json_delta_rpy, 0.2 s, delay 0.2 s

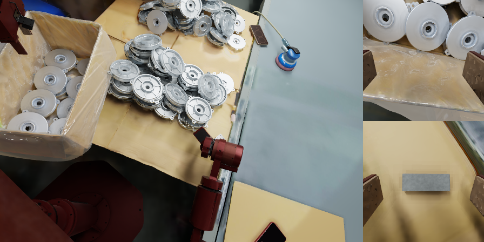R 562 -267 29, 49 -12 -86, -23 -97 0, 74. L 333 410 221, -2 -1 -100, -70 -72 2, 74. Camera 199 -193 759, 44 11 -89, 60 -77 20

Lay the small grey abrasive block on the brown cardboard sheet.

{"right": {"position": {"x": 0.8, "y": -1.2, "z": -5.1}}}
